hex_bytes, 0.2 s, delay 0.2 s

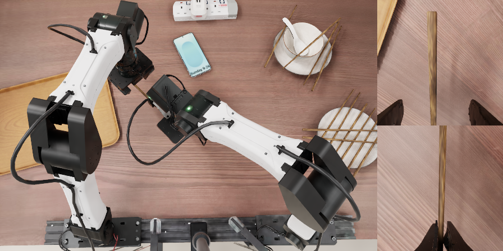R -46 795 256, -23 94 23, 71 0 71, 4. L -152 783 367, 0 100 -1, 71 0 70, 58. Camera 889, -1 95 30, 100 1 0

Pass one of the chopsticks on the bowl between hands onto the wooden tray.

7F78017F78018097FDFFF8038067FF80080080067A
